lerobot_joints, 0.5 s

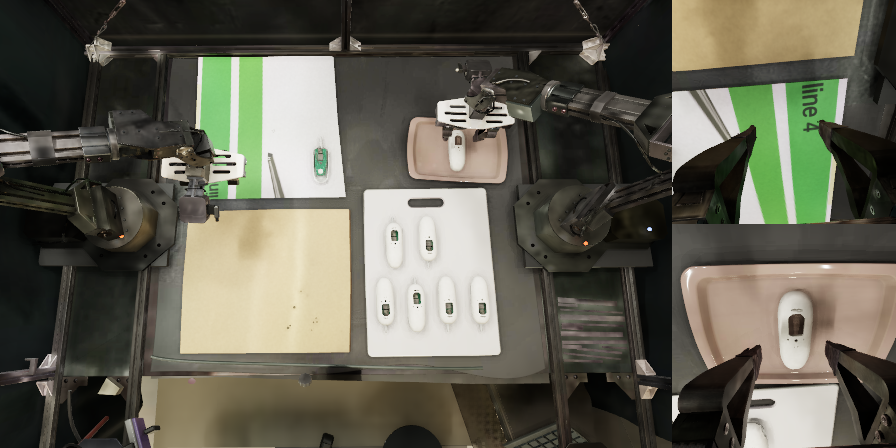R joints -43 -4 40 1 52 50, 187 -254 56, 1 2 -100, -4 -100 -2, 56. L joints 18 -20 47 0 63 107, 77 257 92, -1 -1 -100, 0 100 -1, 56. Camera -218 16 986, 22 0 -98, 0 -100 0
{"right_j1.pos": -42.7, "right_j2.pos": -3.6, "right_j3.pos": 40.2, "right_j4.pos": 0.7, "right_j5.pos": 52.2, "right_j6.pos": 50.0, "right_grip.pos": 85, "left_j1.pos": 17.5, "left_j2.pos": -20.4, "left_j3.pos": 46.9, "left_j4.pos": 0.4, "left_j5.pos": 62.6, "left_j6.pos": 107.1, "left_grip.pos": 85}

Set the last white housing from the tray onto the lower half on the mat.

{"right_j1.pos": -42.6, "right_j2.pos": 1.5, "right_j3.pos": 43.4, "right_j4.pos": 0.6, "right_j5.pos": 44.8, "right_j6.pos": 50.1, "right_grip.pos": 86, "left_j1.pos": 17.5, "left_j2.pos": -20.4, "left_j3.pos": 46.9, "left_j4.pos": 0.4, "left_j5.pos": 62.6, "left_j6.pos": 107.1, "left_grip.pos": 86}
